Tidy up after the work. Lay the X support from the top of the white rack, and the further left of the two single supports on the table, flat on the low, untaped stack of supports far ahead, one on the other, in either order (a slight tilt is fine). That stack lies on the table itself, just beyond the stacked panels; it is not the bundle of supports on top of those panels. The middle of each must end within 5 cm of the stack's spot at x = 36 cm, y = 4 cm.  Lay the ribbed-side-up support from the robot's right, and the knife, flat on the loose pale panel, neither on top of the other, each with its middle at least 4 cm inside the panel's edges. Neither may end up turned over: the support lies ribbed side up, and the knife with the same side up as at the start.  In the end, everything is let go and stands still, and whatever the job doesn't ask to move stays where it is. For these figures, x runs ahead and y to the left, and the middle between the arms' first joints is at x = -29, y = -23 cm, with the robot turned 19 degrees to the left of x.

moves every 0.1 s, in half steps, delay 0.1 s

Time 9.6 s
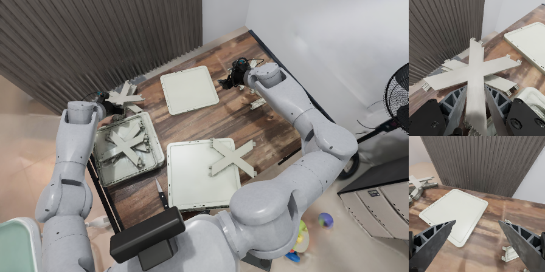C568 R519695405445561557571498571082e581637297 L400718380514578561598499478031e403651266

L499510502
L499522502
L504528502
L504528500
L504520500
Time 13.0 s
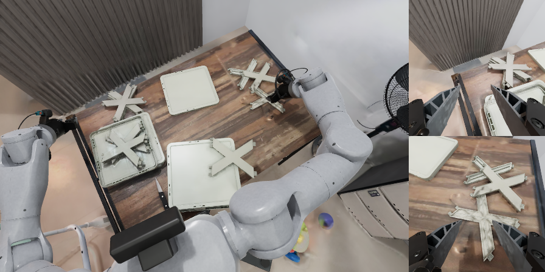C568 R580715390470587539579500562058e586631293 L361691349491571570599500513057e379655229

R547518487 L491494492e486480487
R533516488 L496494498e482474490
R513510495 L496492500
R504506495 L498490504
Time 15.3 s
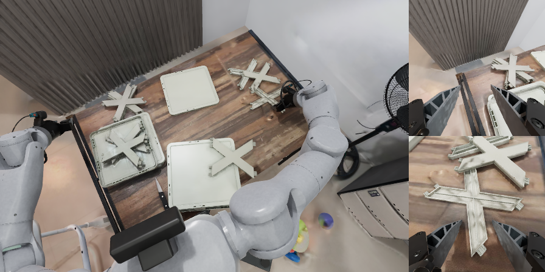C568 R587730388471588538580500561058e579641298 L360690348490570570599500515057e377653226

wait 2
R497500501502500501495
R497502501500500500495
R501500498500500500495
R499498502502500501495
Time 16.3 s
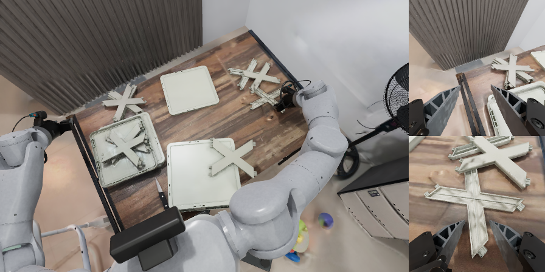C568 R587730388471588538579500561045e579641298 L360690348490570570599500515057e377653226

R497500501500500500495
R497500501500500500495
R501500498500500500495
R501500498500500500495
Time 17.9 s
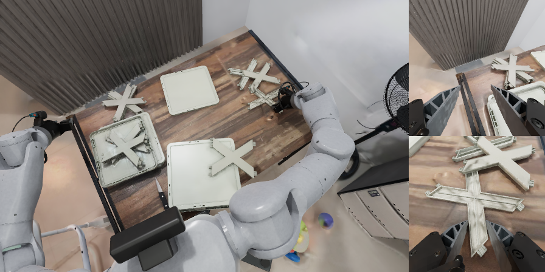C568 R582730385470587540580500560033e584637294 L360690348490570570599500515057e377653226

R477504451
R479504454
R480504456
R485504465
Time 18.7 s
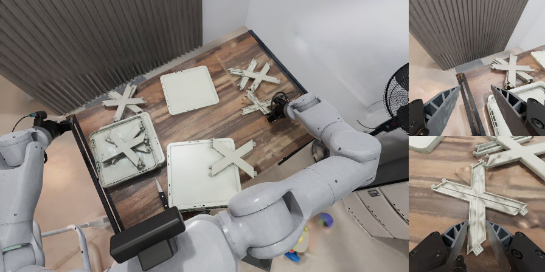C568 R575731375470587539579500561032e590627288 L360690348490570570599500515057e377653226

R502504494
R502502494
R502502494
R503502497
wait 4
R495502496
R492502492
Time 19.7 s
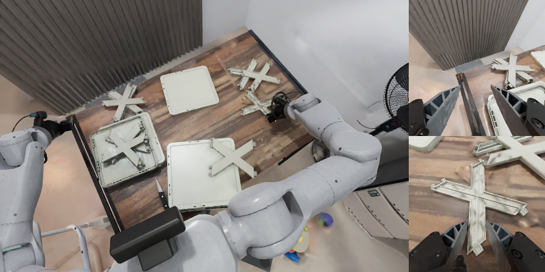C568 R575731374471588539580500561032e590626288 L360690348490570570599500515057e377653226

R485502485
R481500483
R482498486
R485498489
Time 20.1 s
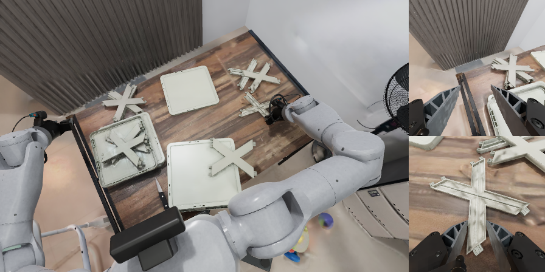C568 R573731372471588538580500560032e590625288 L360690348490570570599500515057e377653226

R492498494
R494498498
R497498501
R497498501
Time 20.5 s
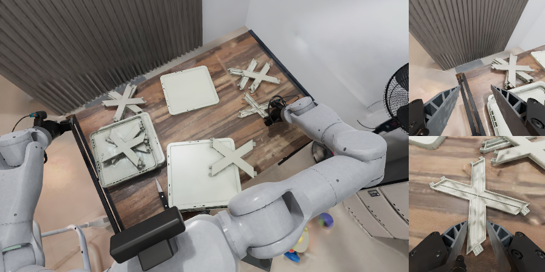C568 R572731371471588538579500561032e591623287 L360690348490570570599500515057e377653226

R497496501
R497496501
R497498503
R498498504
R498498504
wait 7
R495488502500500500490
R490474502
R491458505
R496450505
R476452511501508498490
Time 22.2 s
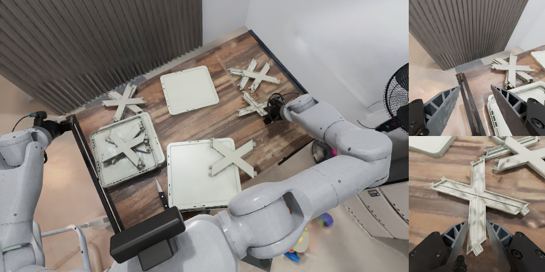C568 R569725371470588538579501561031e591620287 L360690348490570570599500515057e377653226

R453458517501514498490
R415464526502518501490
R395468536502524501490
R370478540500526504490
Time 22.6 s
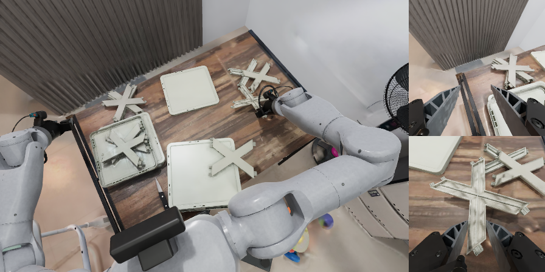C568 R560719375478588542587498550031e591619287 L360690348490570570599500515057e377653226

R360486542500528504490
R354494546502530505490
R351498547501530507490
R349504546499532506490
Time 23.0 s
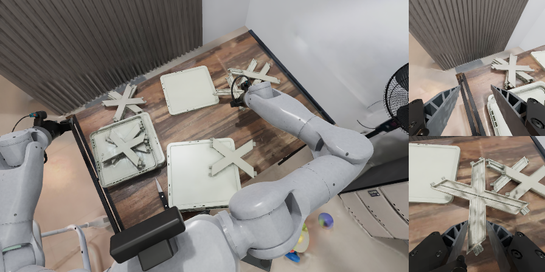C568 R533717386490588547597498524031e582637294 L360690348490570570599500515057e377653226

R352504550501534507490
R349506548501536507490
R351508547499540506490
R356510540499542506490
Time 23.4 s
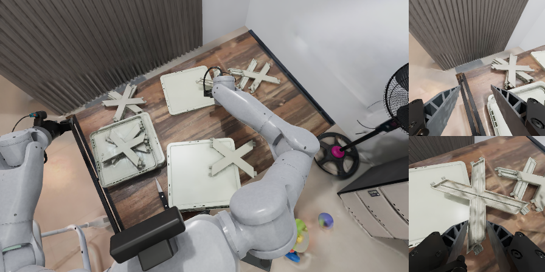C568 R509718397504587549600498495031e559655305 L360690348490570570599500515057e377653226

R366510534498542504490
R388510522498532504490
R403508513498524504490
R439508506500514500490
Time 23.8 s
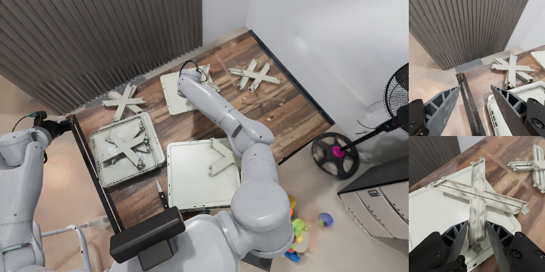C568 R489721402515587546595500469031e533659312 L360690348490570570599500515057e377653226

R457508503
R480506500
R494502499
hold
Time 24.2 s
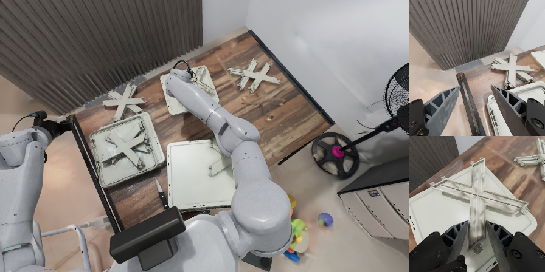C568 R483721403516587546594500467031e525658313 L360690348490570570599500515057e377653226

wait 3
R502512501
R502522501
R503528499
R501530498
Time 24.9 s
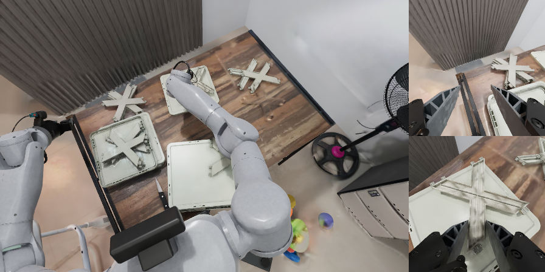C568 R483724403516587547595501467031e524658313 L360690348490570570599500515057e377653226

R502526496
R502518496
R501510498
R501506498
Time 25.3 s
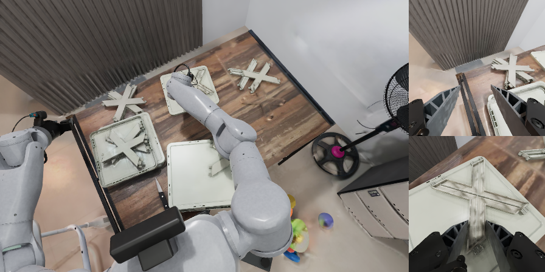C568 R483728403516587546595500467031e523659313 L360690348490570570599500515057e377653226

hold
hold
hold
R501502498498500499526
R501500498498500499526
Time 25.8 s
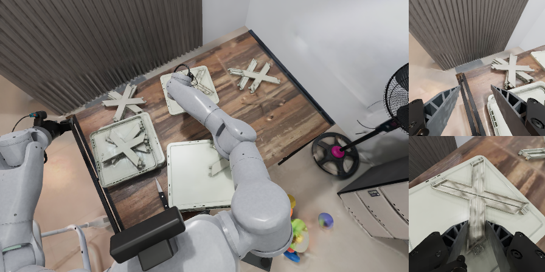C568 R484728403516587546594500467039e523659313 L360690348490570570599500515057e377653226

R502490501500498500518
R506482502502494501500
R521480502502486501500
R532482501503480499500
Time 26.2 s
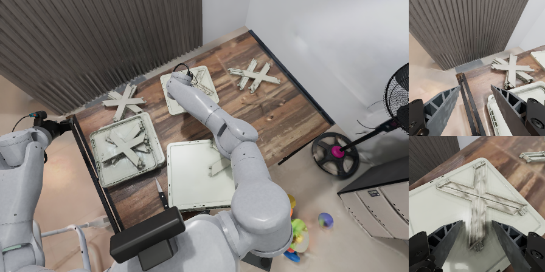C568 R483725403513587547596501473056e528659312 L360690348490570570599500515057e377653226

R548478490505468498500
R554474480505456498500
R570464458508444497500
R575454443510436498500
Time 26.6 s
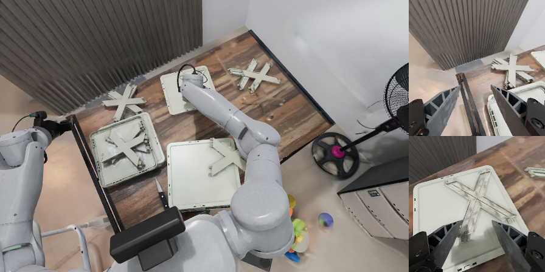C568 R489719398495585553600503505056e548657309 L360690348490570570599500515057e377653226

R574452434509440495500
R570454434507446494500
R556454437505452498500
R555456439505456498500
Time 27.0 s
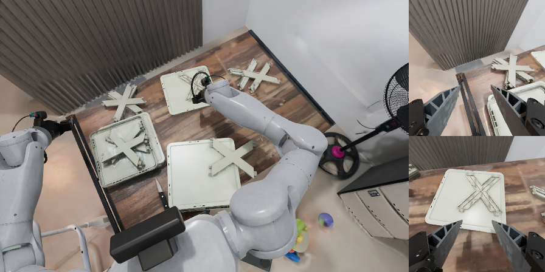C568 R498708385472582550589502546056e574644300 L360690348490570570599500515057e377653226

R552450429505452498500
R552446420503448497500
R556442415503446497500
R553440412505446498500
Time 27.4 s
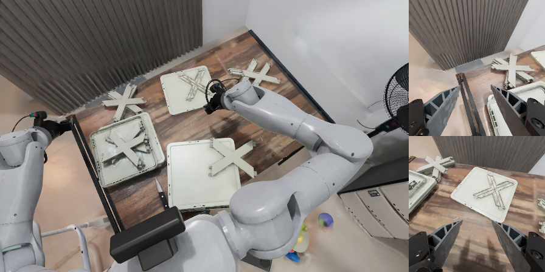C568 R504697368452579537563502577056e588625290 L360690348490570570599500515057e377653226

R556438406503442497500
R556436400503438497500
R558436401503438499500
R557440398501438498500
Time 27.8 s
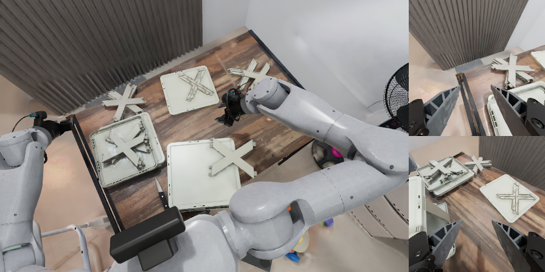C568 R512684346438577513521501598056e593606280 L360690348490570570599500515057e377653226

R556444400502436496500
R554446399503432499500
R553460412503438499500
R552472424503444499500
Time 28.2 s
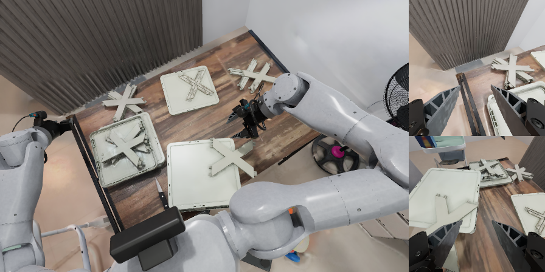C568 R522674324439577481471501596056e593596273 L360690348490570570599500515057e377653226

R546490439501456498500
R541502455503466499500
R529508469501480498500
R519510480501492498500
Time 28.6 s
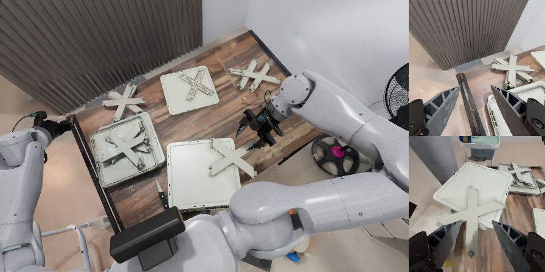C568 R530674313447578466447500585056e593594270 L360690348490570570599500515057e377653226

R508506491
hold
hold
hold
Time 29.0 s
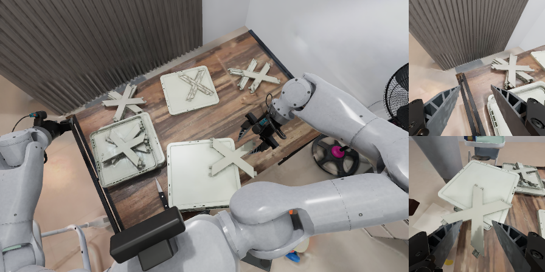C568 R531674312447578466446500584056e593593270 L360690348490570570599500515057e377653226

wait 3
R500514500
R500528500
R498542495
R498552495
R498546495
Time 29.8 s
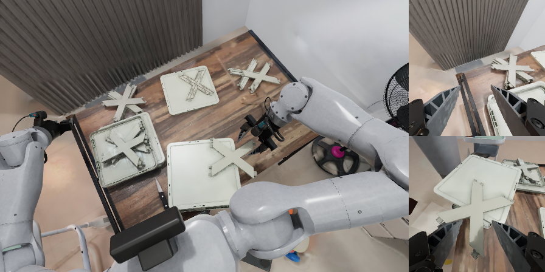C568 R531682312448579467446499584056e593595271 L360690348490570570599500515057e377653226

R497538497
R499526497
R499518497
R498510499
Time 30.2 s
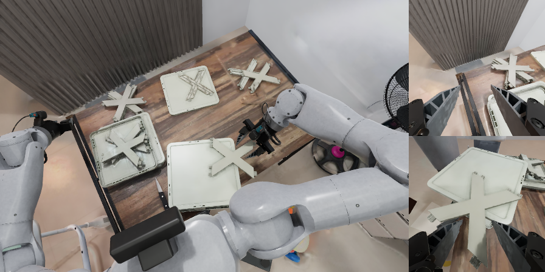C568 R531687312448578467446500584056e593597274 L360690348490570570599500515057e377653226

R498506499
hold
hold
hold
R499502497497500501460
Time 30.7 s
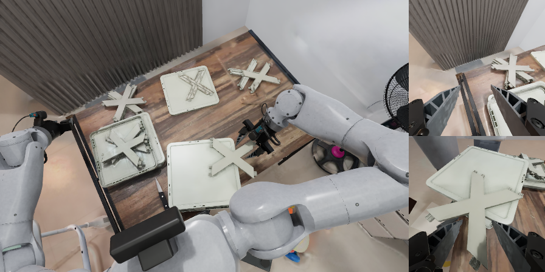C568 R531688312448578466446500584056e593598274 L360690348490570570599500515057e377653226

R501502498499500502460
R501500498500500500460
R500500500500502500469
R500486500500500500469
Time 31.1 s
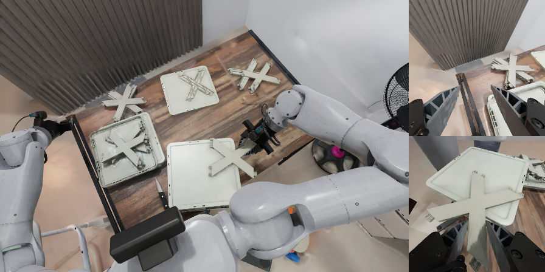C568 R531688312447578466446500584031e593597274 L360690348490570570599500515057e377653226

R502472501500500500469
R496460505
R495454507
R472456519502504501490
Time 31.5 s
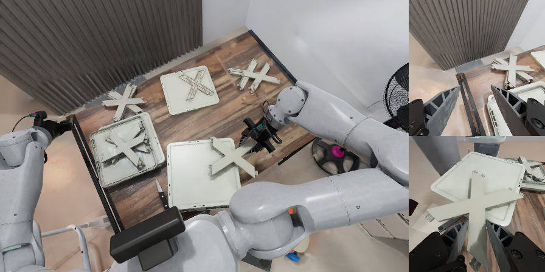C568 R530682312447577465446501584031e593597273 L360690348490570570599500515057e377653226

R451458533502508501490
R419462548501510503490
R398464561500512504490
R382472567501514507490
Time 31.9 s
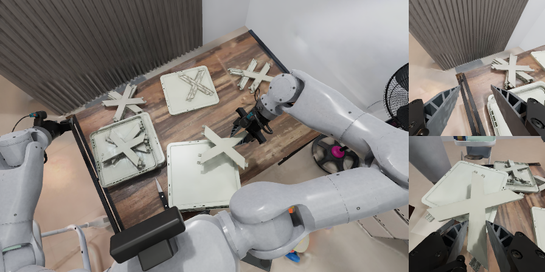C568 R517674321445578471455502589031e592605279 L360690348490570570599500515057e377653226

R376482571501514507490
R373490572499514506490
R369492572501516509490
R364498572500518511490
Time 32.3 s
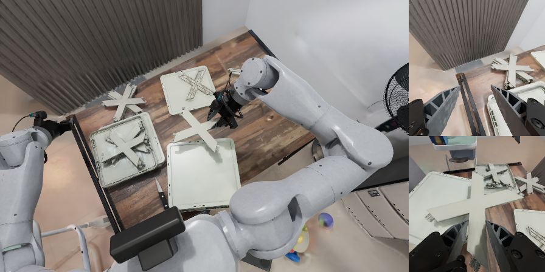C568 R495674337442579479468502595031e585627294 L360690348490570570599500515057e377653226

R369504572501518509490
R372514569501518507490
R374518570501520507490
R378528567500522504490
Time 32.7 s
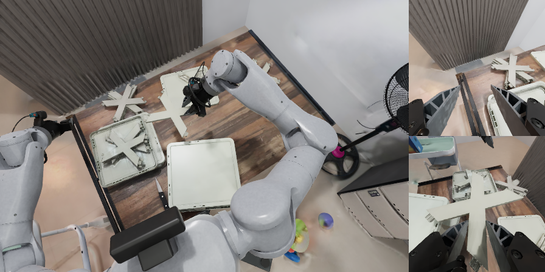C568 R472678353437577490484500599031e568643307 L360690348490570570599500515057e377653226

R379534568498522504490
R384542563498524504490
R384548563501528503490
R385556555499530502490
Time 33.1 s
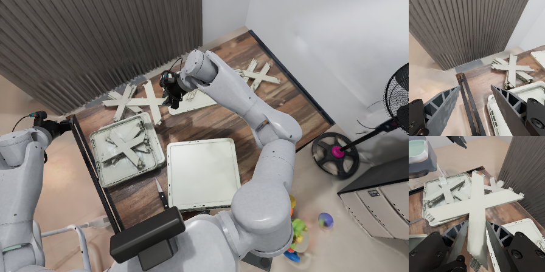C568 R450688368436577503504499600031e548651314 L360690348490570570599500515057e377653226

R385560551497530501490e391526510
R384566546497534501490e384526500
R385566544499538502490
R387564530497540501490
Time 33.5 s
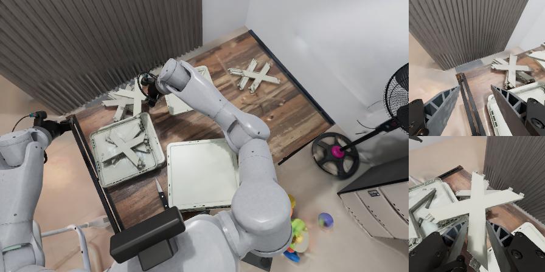C568 R430701381440577521531498595031e526656314 L360690348490570570599500515057e377653226

R394562520496540500490
R406550505497534503490
R418538498497528503490
R442524493497518503490
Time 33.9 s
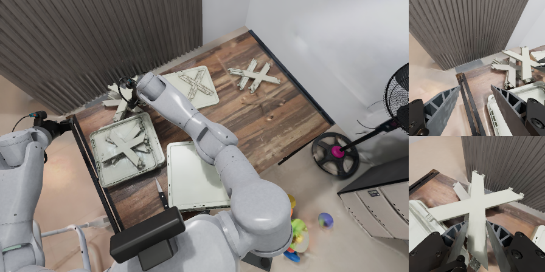C568 R414713386449578536556499583031e505658309 L360690348490570570599500515057e377653226

R460514492497510503490
R479504498
R490498498
R495492502
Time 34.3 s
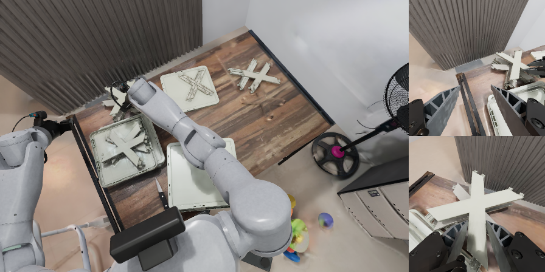C568 R409716384450578537559500581031e498657306 L360690348490570570599500515057e377653226

R497492503
R497494503
R497494503
R497496501
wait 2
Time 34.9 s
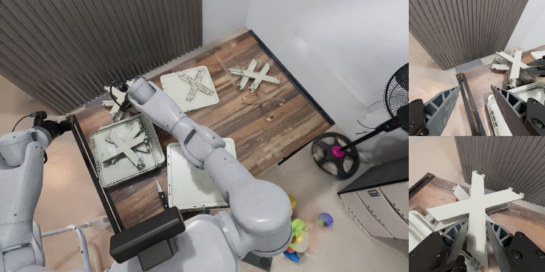C568 R409715385449578537559500581031e497657306 L360690348490570570599500515057e377653226

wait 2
R500510500
R501522498
R503530497
R502530496501498498490
